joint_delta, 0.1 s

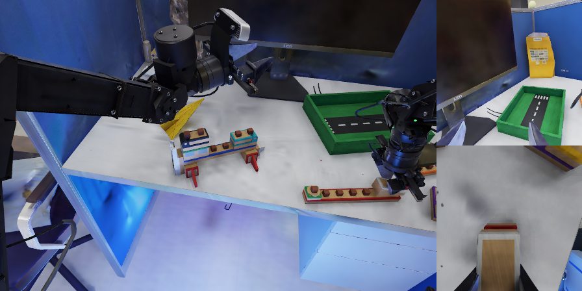R joints -11 101 66 -49 15 78, 316 -397 45, 2 -26 -96, -100 -3 -1, 31. L joints -33 114 80 41 25 8, 454 -82 285, 52 -85 9, -84 -52 -14, 53. Camera -57 8 536, 71 -2 -71, 0 -100 3

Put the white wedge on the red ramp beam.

R500506500499498500469 L500500500500500500501
